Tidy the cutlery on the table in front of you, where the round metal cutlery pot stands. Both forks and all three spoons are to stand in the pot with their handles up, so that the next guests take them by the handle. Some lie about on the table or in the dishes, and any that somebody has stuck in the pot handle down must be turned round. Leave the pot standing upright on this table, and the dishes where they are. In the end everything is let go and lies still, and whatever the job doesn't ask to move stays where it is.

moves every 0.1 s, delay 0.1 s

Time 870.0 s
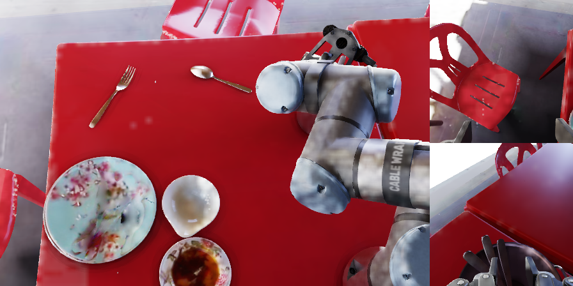C562 R570676383558562554568500427034 L358612299485588545594499534088

R496479497
R497485497
R498490498
R499494499
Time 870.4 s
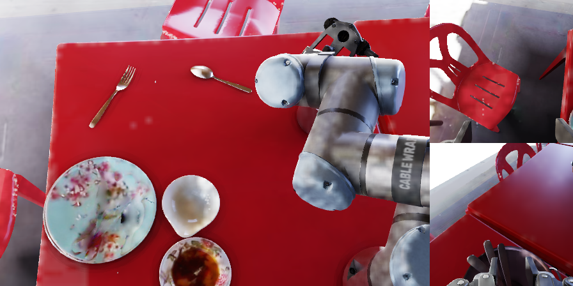C562 R569671382558562553568500427034 L358612299485588545594499534088

R499497500
hold
hold
R493499501
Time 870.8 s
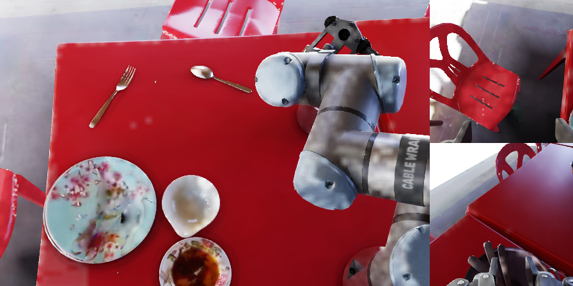C562 R569670382558562554568500427034 L358612299485588545594499534088

R475499504498499502500
R448499509496497503500
R414501513493495506500
R378506517490493508500
R396506514491494506500
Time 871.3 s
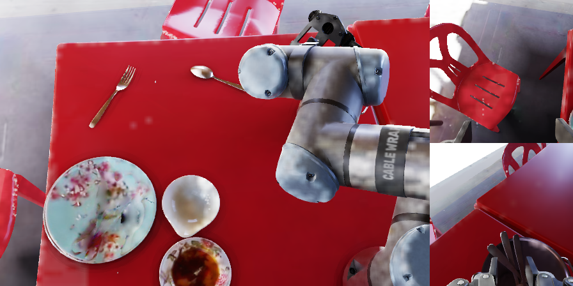C562 R555670384554566553570499429034 L358612299485588545594499534088

R372514513490492508500
R350524511488491509500
R375522508490492507500
R352534504488490509500
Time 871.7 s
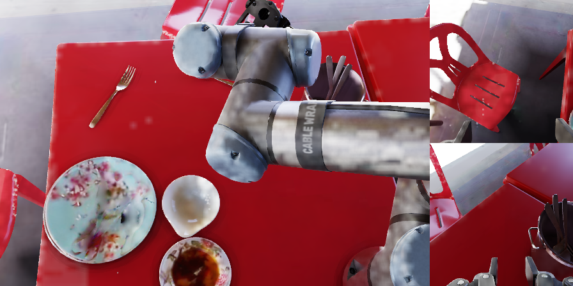C562 R523673388546574550574498433034 L358612299485588545594499534088

R390528502491492506500
R367540498489490508500
R399533497492493506500
R376546493490491508500
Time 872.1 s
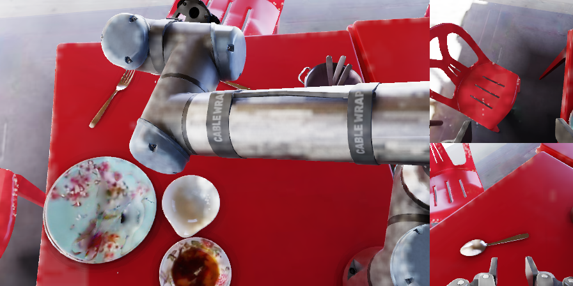C562 R494681388538580546579498439034 L358612299485588545594499534088

R406537493493493506500
R386549488491491507500
R378558484490489508500
R401549486492491506500
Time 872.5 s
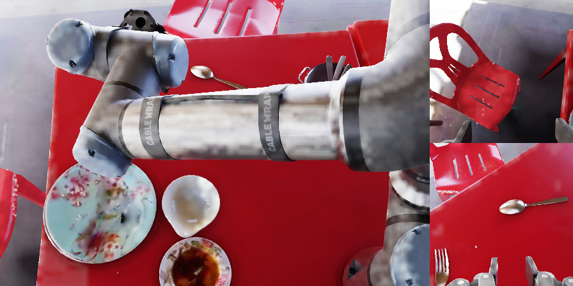C562 R468691387530585543583498445034 L358612299485588545594499534088

R401553483492491506500
R413550483493491505500
R429543485494493505500
R451531489496495503500
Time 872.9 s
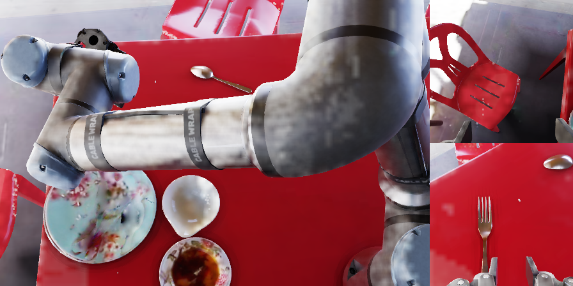C562 R444703383522589539587499451034 L358612299485588545594499534088

R470520493497497502500
R485512496
R493507498
R497504499
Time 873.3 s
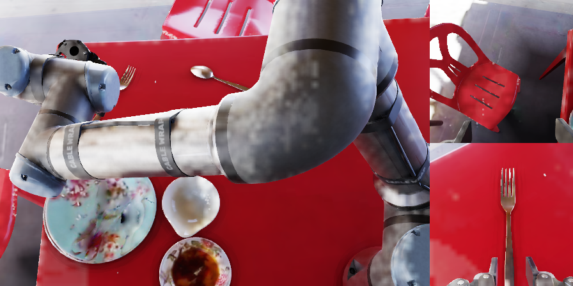C562 R437707381520591537588500453034 L358612299485588545594499534088

R499503499
R499502500
hold
hold
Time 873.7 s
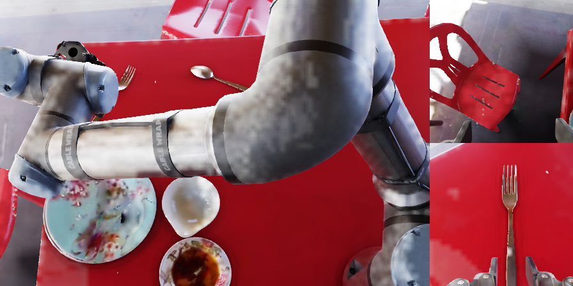C562 R437708381520591537589500454034 L358612299485588545594499534088

hold
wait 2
R501505500500500500489
R501511500500501500489
R501516499500501500489
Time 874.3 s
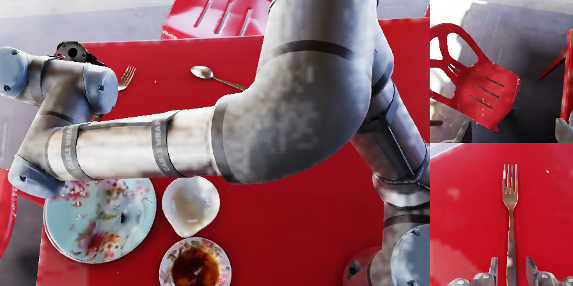C562 R436708381519591537589500454034 L358612299485588545594499534088

R502519499
R502517499
R502516499
R501516499
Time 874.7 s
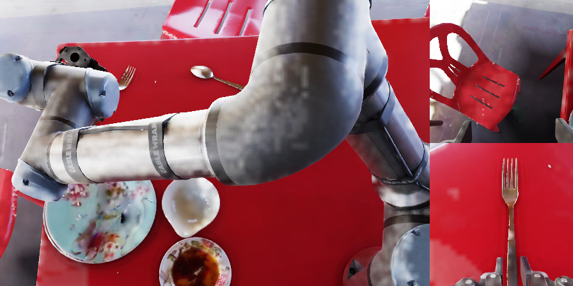C562 R437712381520591537588500453023 L358612299485588545594499534088

R501513499
R501511499
R501507499500501500477
R501505500500500500477
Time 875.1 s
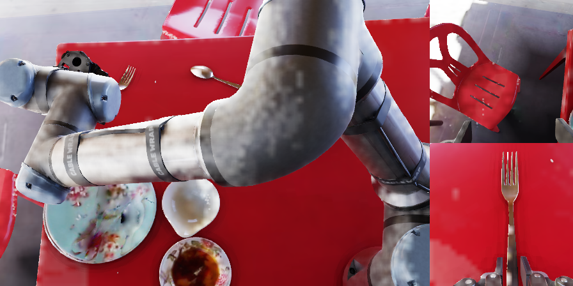C562 R437715381520591537588500453023 L358612299485588545594499534088

R501503500500500500477
hold
R501501500500500500488
R501501499500500500488
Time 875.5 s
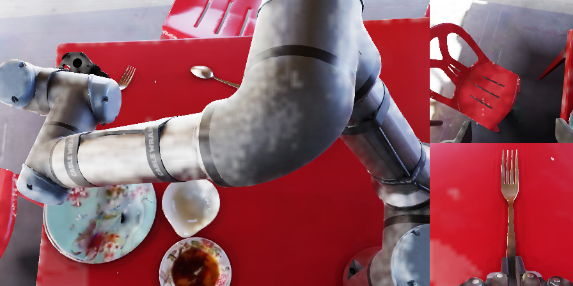C562 R437715381519591537588500453012 L358612299485588545594499534088

R501501499500500500488
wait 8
R501495499
R501489499
R501483499
R500478500
R500474500
